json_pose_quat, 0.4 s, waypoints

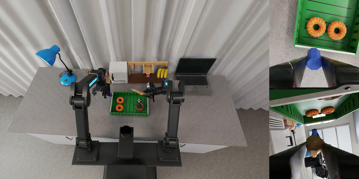R 393 -110 124, -2 93 -37, -99 5 16, 28. L 399 155 120, -5 -25 -97, -99 -12 8, 28. Camera -133 -39 1094, 50 0 -86, 0 -100 0
{"right": {"position": [0.393, -0.110, 0.124], "rotation": [0.356, -0.537, 0.629, 0.434], "gripper": 0.028}, "left": {"position": [0.399, 0.155, 0.120], "rotation": [0.110, 0.744, -0.656, 0.063], "gripper": 0.028}}

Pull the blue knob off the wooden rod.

{"right": {"rotation": [0.351, -0.535, 0.632, 0.438], "gripper": 0.000}, "left": {"position": [0.402, 0.200, 0.042], "rotation": [-0.003, 0.759, -0.651, 0.001], "gripper": 0.000}}
